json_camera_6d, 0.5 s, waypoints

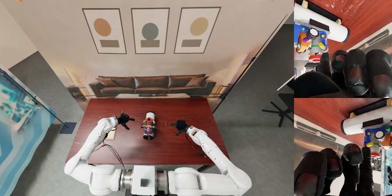R 253 288 1098, -39 67 63, 31 74 -60, 73, tips -78 -108 163, -52 -199 171, -30 -151 102, -14 -149 95, -2 -130 70. L -167 241 1124, 39 70 60, 46 -71 53, 73, tips -57 113 204, -34 196 198, -1 133 118, 2 131 100, 14 126 83. Camera 1282, -2 -63 -77
{"right": {"position": [0.253, 0.288, 1.098], "rotation": [0.866, 0.042, 0.498, 0.306, 0.743, -0.595], "gripper": 0.073, "thumb": [-0.078, -0.108, 0.163], "index": [-0.052, -0.199, 0.171], "middle": [-0.030, -0.151, 0.102], "ring": [-0.014, -0.149, 0.095], "little": [-0.002, -0.130, 0.070]}, "left": {"position": [-0.167, 0.241, 1.124], "rotation": [-0.796, -0.070, 0.601, 0.462, -0.712, 0.528], "gripper": 0.073, "thumb": [-0.057, 0.113, 0.204], "index": [-0.034, 0.196, 0.198], "middle": [-0.001, 0.133, 0.118], "ring": [0.002, 0.131, 0.100], "little": [0.014, 0.126, 0.083]}}

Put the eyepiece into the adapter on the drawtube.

{"right": {"position": [0.253, 0.288, 1.098], "rotation": [0.866, 0.041, 0.499, 0.309, 0.741, -0.596], "gripper": 0.075, "thumb": [-0.078, -0.108, 0.163], "index": [-0.050, -0.198, 0.171], "middle": [-0.030, -0.151, 0.102], "ring": [-0.014, -0.149, 0.095], "little": [-0.003, -0.130, 0.070]}, "left": {"position": [-0.225, 0.268, 1.120], "rotation": [-0.822, -0.014, 0.569, 0.403, -0.720, 0.565], "gripper": 0.075, "thumb": [-0.056, 0.113, 0.204], "index": [-0.034, 0.196, 0.198], "middle": [-0.001, 0.133, 0.118], "ring": [0.002, 0.131, 0.100], "little": [0.014, 0.126, 0.083]}}
